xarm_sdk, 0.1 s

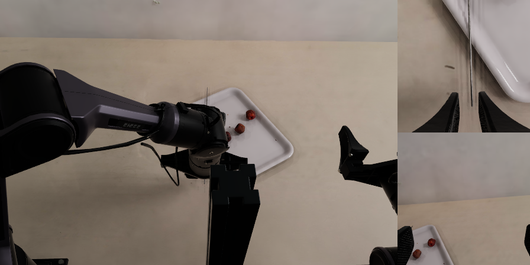R 188 -281 231, 99 11 -9, 10 -99 -12, 100. L 229 -2 48, 29 2 -96, -1 -100 -2, 18. Camera -176 -1 687, 62 1 -78, 2 -100 0
right.set_servo_cartesian([188.0, -280.6, 230.7, -127.7, -81.6, -46.3])
right.set_gripper_position(850)
left.set_servo_cartesian([229.4, -2.4, 48.3, -178.7, -17.1, -1.0])
left.set_gripper_position(152)

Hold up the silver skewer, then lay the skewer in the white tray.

left.set_servo_cartesian([232.5, -2.3, 42.5, -178.6, -17.1, -1.6])
left.set_gripper_position(142)
